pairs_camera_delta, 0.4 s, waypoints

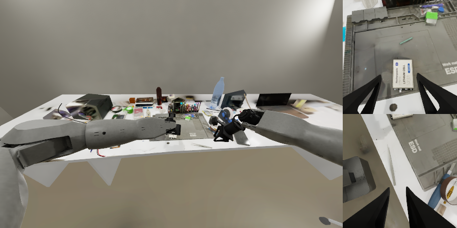R 266 144 616, -47 60 65, 36 -54 76, 33. L 2 114 710, 6 26 96, 99 8 -8, 74. Base. Camera 557, 1 -81 -58

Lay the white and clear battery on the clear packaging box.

R: position x=+0 y=+0 z=+0 rotation rx=-0.1 ry=-0.4 rz=-0.4 grip=+1 | L: position x=+7 y=+3 z=+1 grip=+2 | base forward=-1 left=+1 turn_left=+0.0
